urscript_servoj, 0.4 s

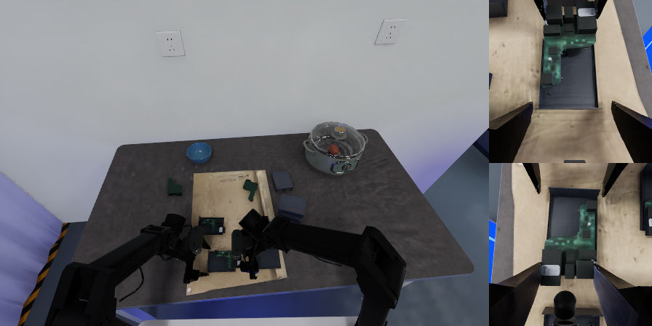R joints 48 104 68 -30 -18 -39, 241 36 44, -1 50 -87, 100 -1 -1, 56. L joints -12 88 46 -37 33 77, 245 149 26, -3 -58 -81, -100 4 1, 86. Camera -43 28 837, 67 -3 -74, -6 -100 -1
servoj([0.8392, 1.8169, 1.1933, -0.5198, -0.3077, -0.6787]) # right
rq_move(98) # right
servoj([-0.2088, 1.5422, 0.8107, -0.6460, 0.5826, 1.3395]) # left
rq_move(13) # left

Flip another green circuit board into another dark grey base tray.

servoj([0.8601, 1.8649, 1.2153, -0.4858, -0.2937, -0.6502]) # right
rq_move(211) # right
servoj([-0.2144, 1.5533, 0.8168, -0.6376, 0.5658, 1.3322]) # left
rq_move(76) # left
